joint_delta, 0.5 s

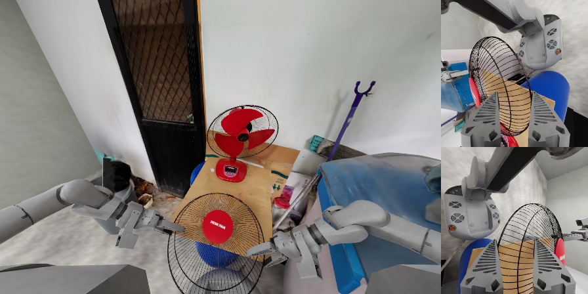R joints -92 -71 -6 -114 -58 58 12, 125 -121 50, 1 70 -71, 3 71 70, 97. L joints 89 72 -5 -105 92 -66 22, 213 229 78, 13 -66 -74, 22 74 -63, 90. Base. Camera -109 24 676, 89 0 -46, 0 -100 0

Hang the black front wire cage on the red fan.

R487507525489523509517498 L508517496491470499500496 B500500500
